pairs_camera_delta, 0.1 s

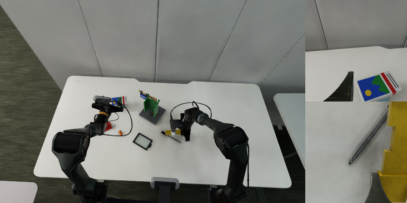R 171 178 1060, -10 54 84, -8 -84 53, 36. L -229 -12 1003, 12 -62 77, 99 14 -4, 92. Camera 1042, 3 -53 -85

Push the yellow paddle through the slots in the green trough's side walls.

R: position x=+12 y=-12 z=+15 rotation rx=-1.5 ry=+7.5 rz=+9.3 grip=-36 | L: position x=+0 y=+0 z=+0 grip=+1
